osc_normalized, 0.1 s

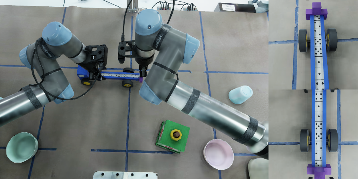R 544 -60 105, -1 0 -100, 100 -2 0, 30. L 547 122 65, 1 -35 -94, -100 1 -1, 49. Camera 195 -22 807, 35 0 -94, 2 -100 1

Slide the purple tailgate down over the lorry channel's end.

[0.000, 0.000, 0.000, 0.000, 0.000, 0.000, 0.31, 0.000, 0.005, 0.130, 0.000, 0.000, 0.000, -0.11]
